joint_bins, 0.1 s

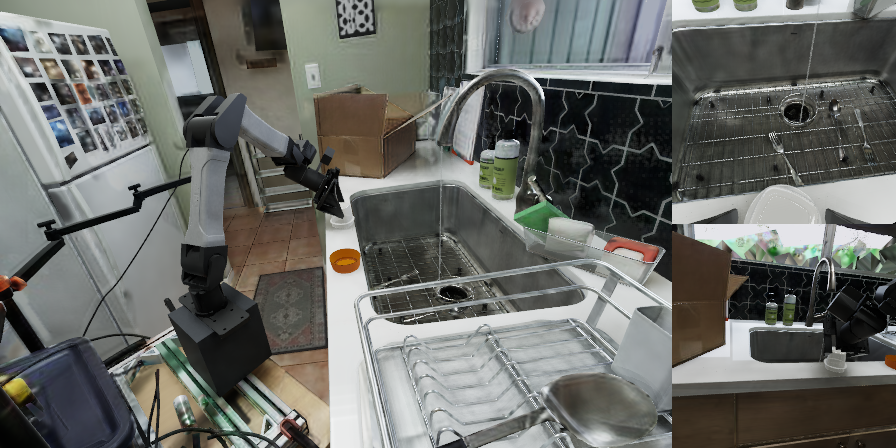R joints 16 115 77 -24 50 55, 451 18 294, 50 -66 -57, -79 -61 1, 74. Camera -195 -624 687, 62 65 -43, 67 -73 -13

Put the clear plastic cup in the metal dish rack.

128 128 128 128 128 128 236
